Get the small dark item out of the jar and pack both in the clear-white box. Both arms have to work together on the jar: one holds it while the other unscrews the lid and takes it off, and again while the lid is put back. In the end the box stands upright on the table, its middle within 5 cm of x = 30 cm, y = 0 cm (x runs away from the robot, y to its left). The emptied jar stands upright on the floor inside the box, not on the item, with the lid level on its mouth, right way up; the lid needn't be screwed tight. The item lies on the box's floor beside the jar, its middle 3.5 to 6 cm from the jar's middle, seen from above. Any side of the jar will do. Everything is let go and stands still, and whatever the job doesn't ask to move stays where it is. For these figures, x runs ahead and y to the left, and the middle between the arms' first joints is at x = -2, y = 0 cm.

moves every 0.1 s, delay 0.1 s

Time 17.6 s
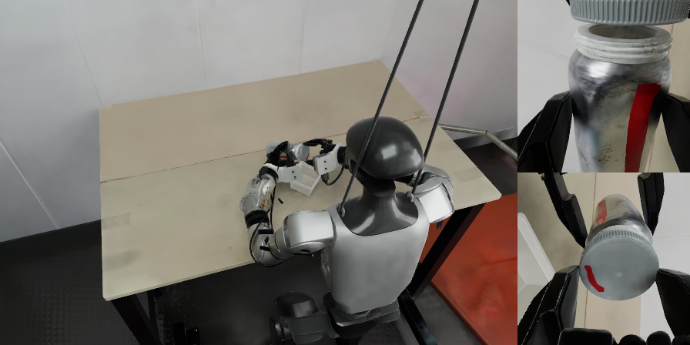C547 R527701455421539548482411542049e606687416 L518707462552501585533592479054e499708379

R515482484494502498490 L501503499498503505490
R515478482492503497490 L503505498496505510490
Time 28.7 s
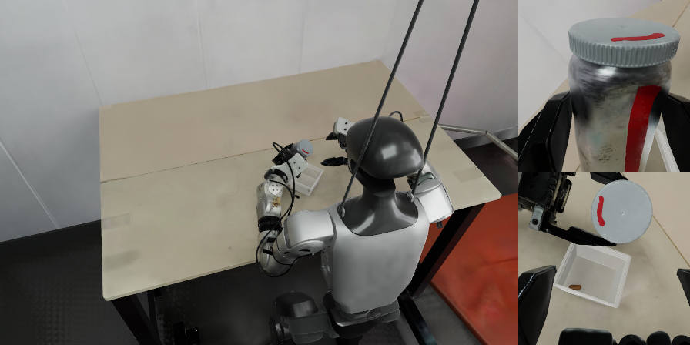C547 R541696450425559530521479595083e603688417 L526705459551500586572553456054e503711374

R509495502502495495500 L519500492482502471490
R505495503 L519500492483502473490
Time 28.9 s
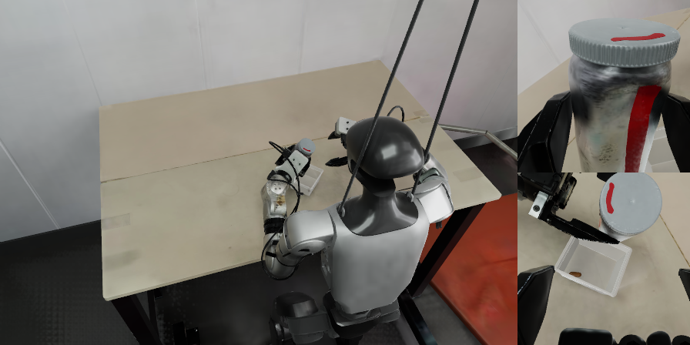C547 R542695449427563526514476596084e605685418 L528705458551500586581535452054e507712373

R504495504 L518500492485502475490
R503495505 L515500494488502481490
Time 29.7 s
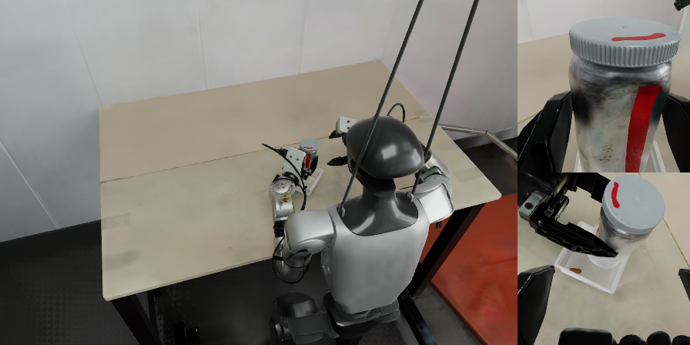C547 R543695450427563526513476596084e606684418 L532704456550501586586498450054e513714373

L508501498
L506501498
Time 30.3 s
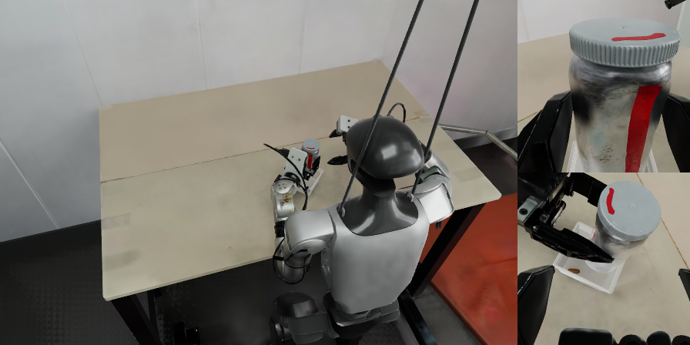C547 R543694450427563526513476596084e606684418 L534704456552500586586498448054e513714372

hold
L500504500
L500508501
L499516502500499500490
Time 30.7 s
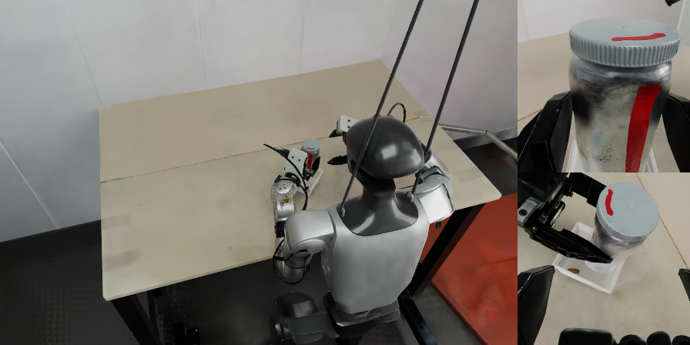C547 R543694450427563526513476596084e606684418 L534704456552501586586498449054e513714372

L499522503
L498525505
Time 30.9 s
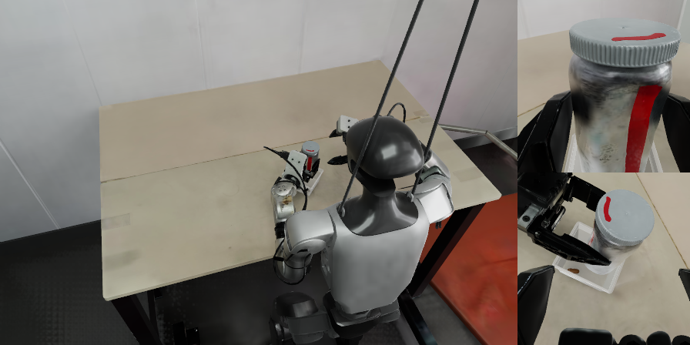C547 R543694450427563526513476596084e606684418 L534707456551501586586498449054e514714372

L498525506
L498521505
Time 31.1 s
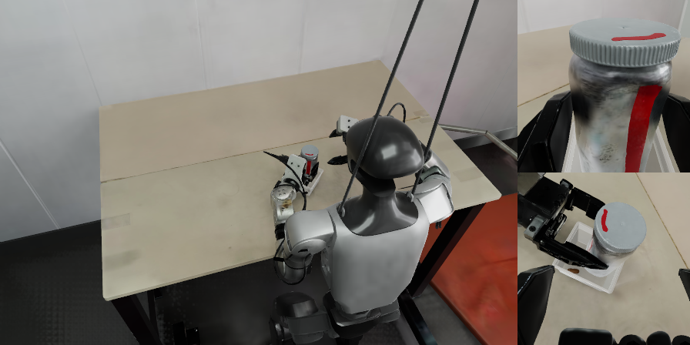C547 R543694450427563526513476596084e606684418 L534713457551502586586497449054e514714372

L498515504
L498508503
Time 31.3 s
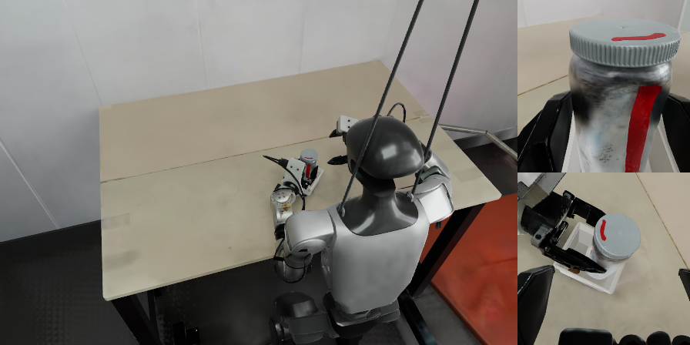C547 R543694450427563526513476596084e606684418 L534716457551501586586497449054e514714372

L498505502
L499501502
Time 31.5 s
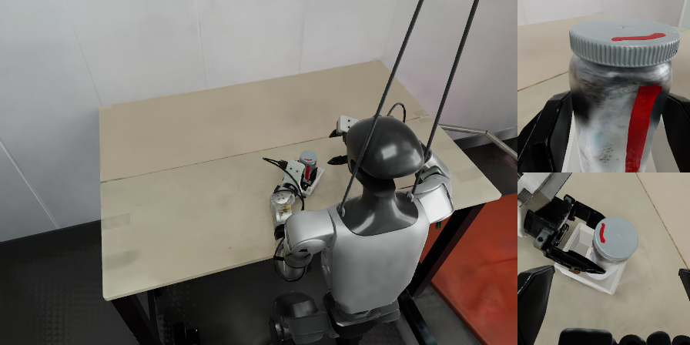C547 R543694450427563526513476596084e606684418 L534717458551501586586498449054e514714372

L499501501
L499501501
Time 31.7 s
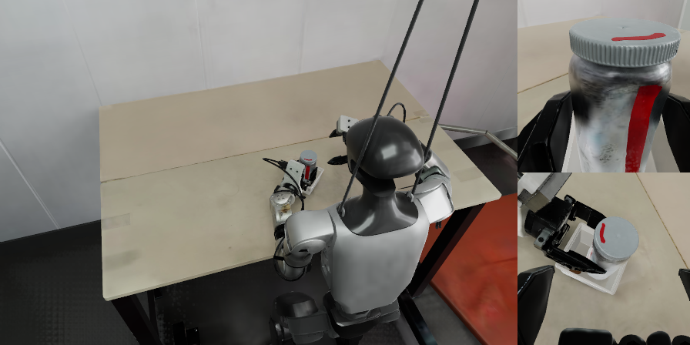C547 R543694450427563526513476596084e606684418 L534717458552500586586498449054e514714373

L499501501
L499501501
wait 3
L499501500499500500522
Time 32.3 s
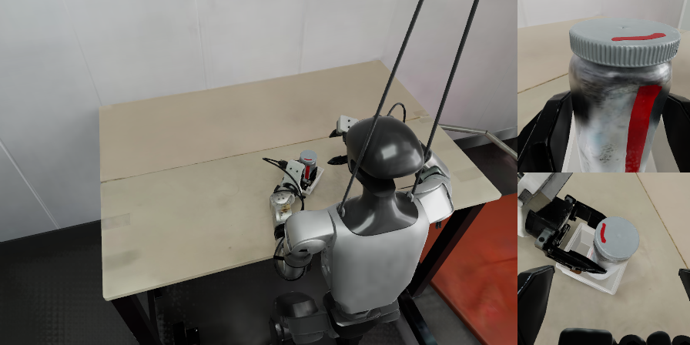C547 R543694450427563526513476596084e606684418 L534717458552500586586498449054e514714373

L499501500499500500522
L499501500499500500518
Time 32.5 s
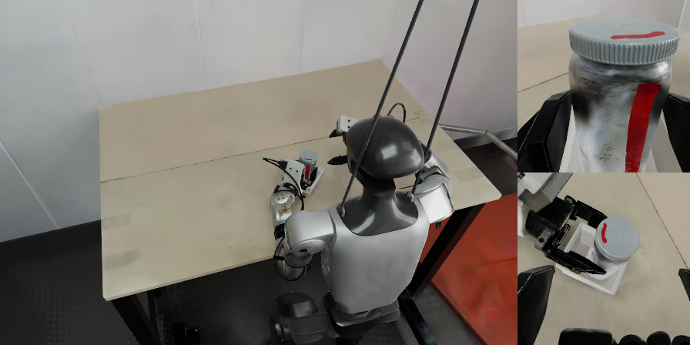C547 R543694450427563526513476596084e606684418 L533718458551501586586498449064e514714373

hold
hold
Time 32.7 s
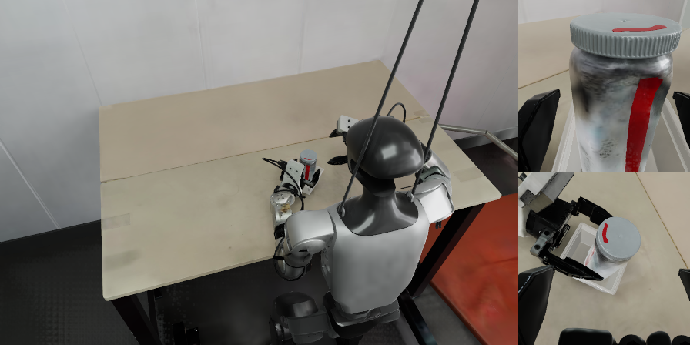C547 R543694450427563526513476596084e606684418 L533718458551502586586497449074e514714373

L500498500
hold
L499498498
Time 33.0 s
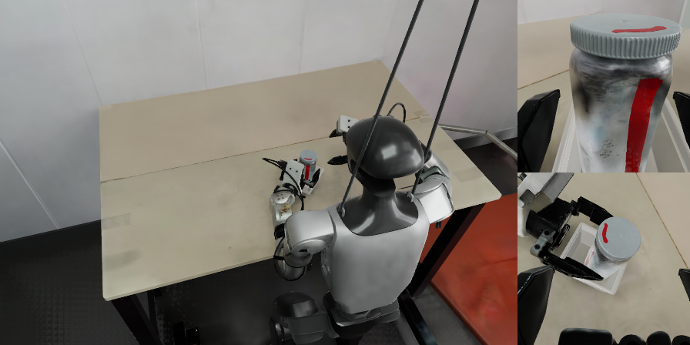C547 R543694450427563526513476596084e606684418 L533718458551501586586497449074e514714373

L498498496
L494497490
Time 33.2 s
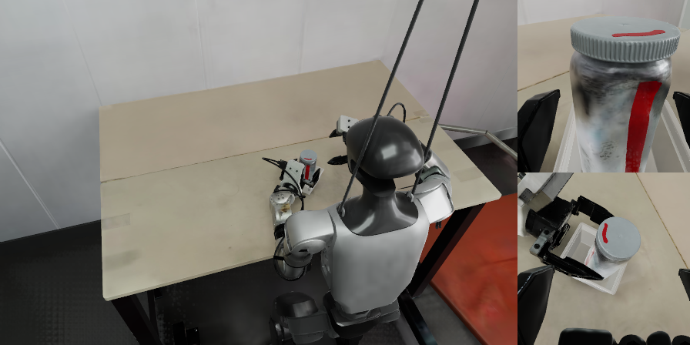C547 R543694450427563526513476596084e606684418 L533718458551501586586498449074e514714372

L492496485
L488492479
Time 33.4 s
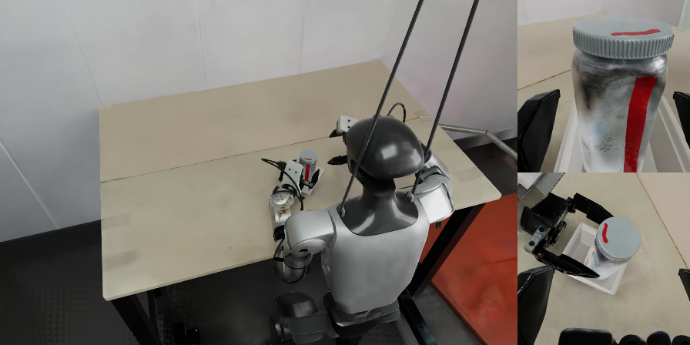C547 R543694450427563526513476596084e606684418 L532717456551502586586498449074e513714371

L486489475
L486487476
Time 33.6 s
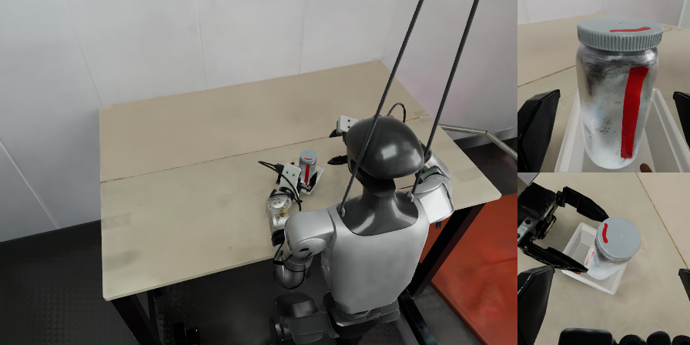C547 R543694450427563526513476596084e606684418 L530716452551502586586497449074e513714367

L488487478
L491490484
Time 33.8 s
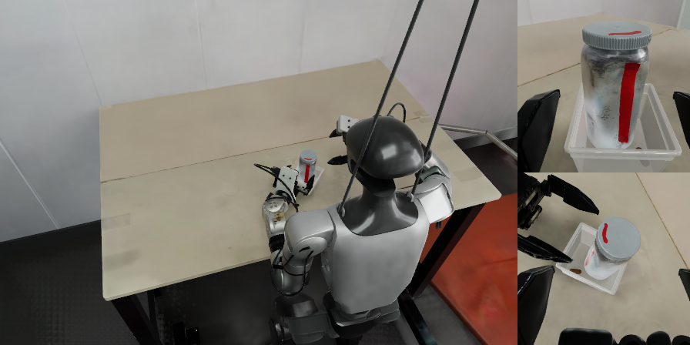C547 R543694450427563526513476596084e606684418 L527714448551502586586498449074e511714363

L493494489
L496497494
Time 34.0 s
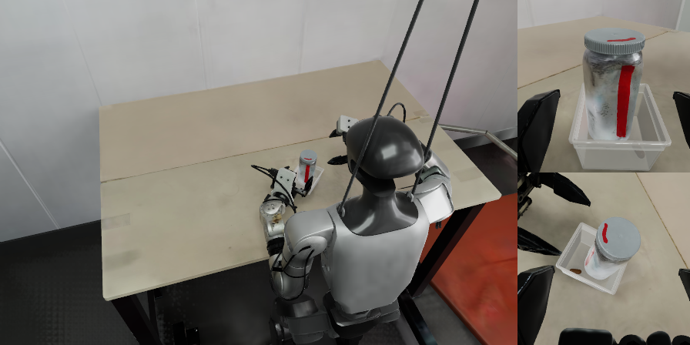C547 R543694450427563526513476596084e606684418 L526713445551501586586498449074e511714361

L497500497
L498501498
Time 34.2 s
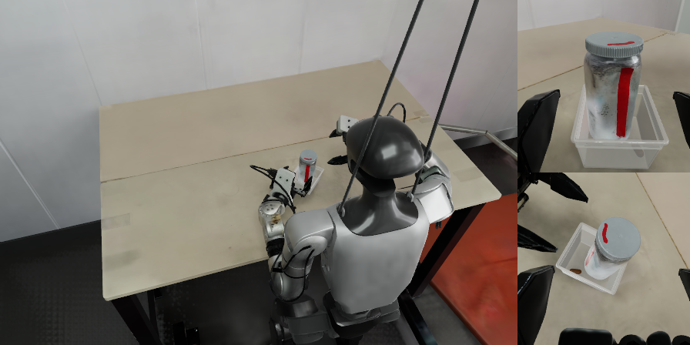C547 R543694450427563526513476596084e606684418 L525712445551501586586498449074e511714360

L498502498
L499502499
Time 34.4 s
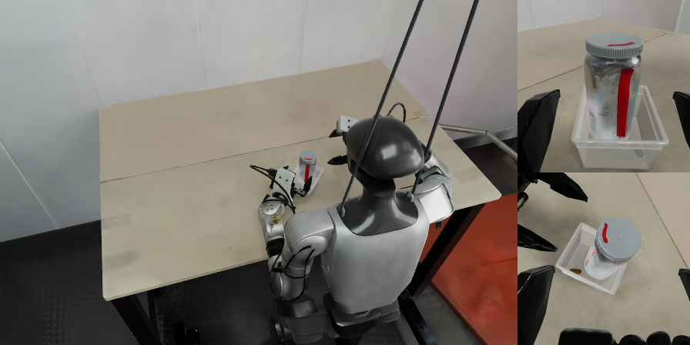C547 R543694450427563526513476596084e606684418 L525712445551501586586498449074e511714360

L499502499
hold
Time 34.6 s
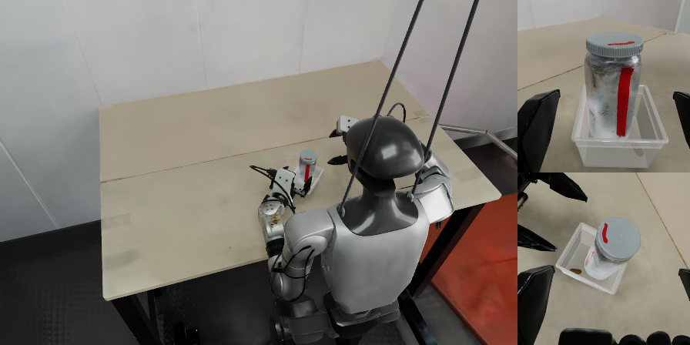C547 R543694450427563526513476596084e606684418 L525712445551501586586498449074e511714360

hold
hold
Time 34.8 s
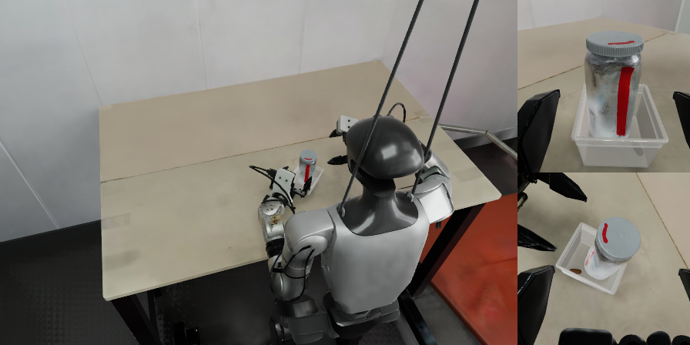C547 R543694450427563526513476596084e606684418 L525712444551501586586497449074e511714360

hold
hold
